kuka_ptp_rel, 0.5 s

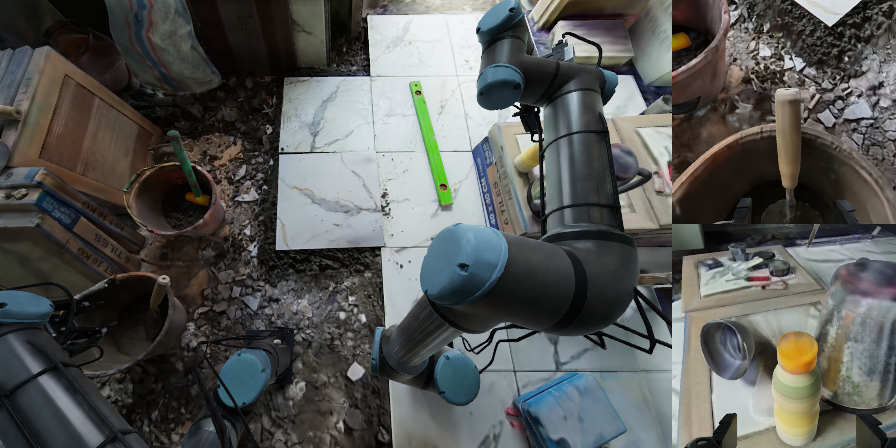R joints 74 -63 68 -95 222 -91, 641 -508 336, -20 -72 -67, -97 26 1, 84. L joints 151 -102 113 -95 -110 -74, 144 604 250, 25 -25 -94, -70 -72 0, 60. Camera 190 24 884, 28 1 -96, 0 -100 -1

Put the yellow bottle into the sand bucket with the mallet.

R: PTP_REL {A1 -5.59, A2 0.29, A3 9.93, A4 -16.36, A5 0.45, A6 -8.31}
R: GRIP(84.2)
L: GRIP(60.4)
